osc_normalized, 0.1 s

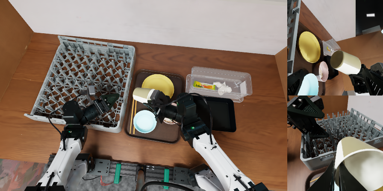R 273 6 224, 34 87 -36, 93 -38 -4, 7. L 288 147 212, 68 -72 -15, -14 -32 94, 91. Camera 41 7 899, 37 2 -93, 10 -100 2

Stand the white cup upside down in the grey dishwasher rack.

[0.017, -0.011, 0.033, 0.085, -0.053, 0.022, 1.00, 0.014, -0.027, 0.017, -0.077, 0.021, -0.043, -1.00]
